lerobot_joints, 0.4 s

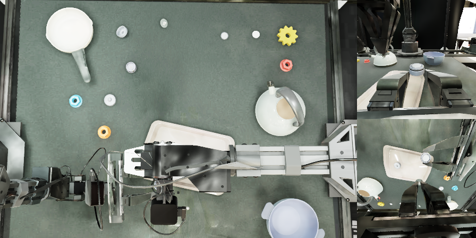R joints 1 29 -25 -1 86 -90, 7 18 140, 1 -2 -100, 0 100 -2, 3. L joints -16 28 57 -15 -88 2, -55 40 95, 1 -100 8, -100 -1 0, 24. Camera 7 17 856, 11 -3 -99, 0 -100 3
{"right_j1.pos": 0.5, "right_j2.pos": 29.4, "right_j3.pos": -24.7, "right_j4.pos": -1.2, "right_j5.pos": 86.2, "right_j6.pos": -89.7, "right_grip.pos": 7, "left_j1.pos": -16.4, "left_j2.pos": 27.9, "left_j3.pos": 57.2, "left_j4.pos": -15.4, "left_j5.pos": -88.4, "left_j6.pos": 2.1, "left_grip.pos": 48}

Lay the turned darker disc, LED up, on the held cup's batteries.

{"right_j1.pos": 6.2, "right_j2.pos": 32.7, "right_j3.pos": -35.8, "right_j4.pos": -1.0, "right_j5.pos": 93.3, "right_j6.pos": -84.2, "right_grip.pos": 0, "left_j1.pos": -16.4, "left_j2.pos": 27.9, "left_j3.pos": 57.2, "left_j4.pos": -15.4, "left_j5.pos": -88.4, "left_j6.pos": 2.1, "left_grip.pos": 30}
